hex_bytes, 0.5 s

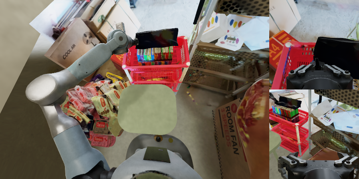R 580 466 91, -32 59 74, 91 -3 42, 104. L -102 597 593, 17 75 63, 98 -18 -6, 9. Camera 1330, -17 91 38, 98 19 0

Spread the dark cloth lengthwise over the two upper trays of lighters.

8008008008008008000008237FC81C800800800FFF
